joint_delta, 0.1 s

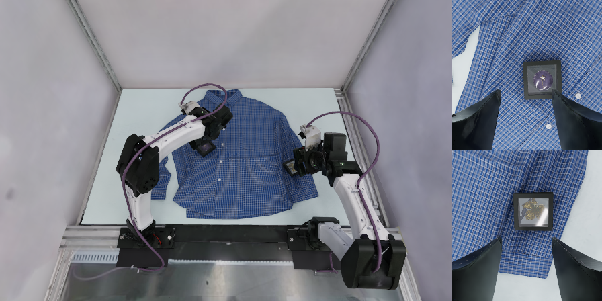R joints -1 55 39 -34 -18 -19, 251 -268 125, 63 30 -72, 43 -90 -1, 59. L joints -39 111 90 -60 -44 -74, 363 132 121, 54 45 -71, 63 -77 -2, 60. Camera -190 -5 944, 52 2 -86, 2 -100 -2

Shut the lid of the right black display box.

done
